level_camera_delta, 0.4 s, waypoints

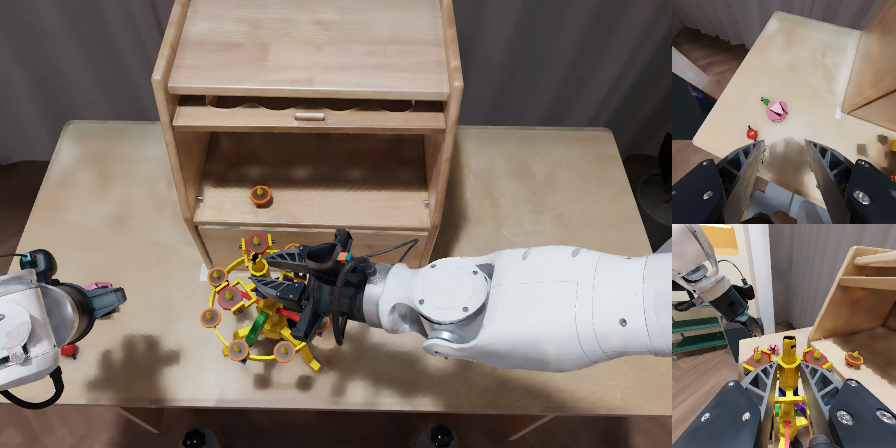R -100 612 300, -89 33 32, 34 0 94, 24. L -355 694 278, -17 88 44, 93 0 36, 50. Camera 861, 0 85 52, 100 0 0

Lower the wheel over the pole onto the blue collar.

R500509500500500500476 L500500500500500500501
